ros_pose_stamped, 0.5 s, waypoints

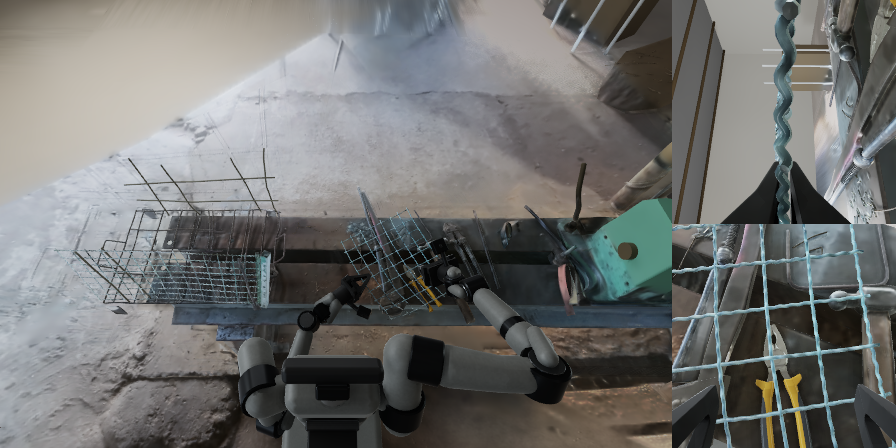R 401 -324 171, 63 24 -74, 37 -93 1, 73. L 382 -118 121, 61 -79 -1, -1 0 -100, 5. Camera -123 4 1231, 54 -1 -84, 0 -100 1
right_pose: {position: {x: 0.4008, y: -0.3245, z: 0.1711}, orientation: {x: -0.916, y: -0.176, z: -0.355, w: 0.065}}
right_gripper: {position: 0.0733}
left_pose: {position: {x: 0.3824, y: -0.1183, z: 0.1210}, orientation: {x: -0.231, y: 0.671, z: -0.667, w: 0.226}}
left_gripper: {position: 0.0051}

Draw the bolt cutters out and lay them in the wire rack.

right_pose: {position: {x: 0.4007, y: -0.4058, z: 0.1729}, orientation: {x: -0.910, y: -0.127, z: -0.391, w: 0.046}}
right_gripper: {position: 0.0748}
left_pose: {position: {x: 0.3824, y: -0.1183, z: 0.1211}, orientation: {x: -0.230, y: 0.668, z: -0.670, w: 0.229}}
left_gripper: {position: 0.0000}
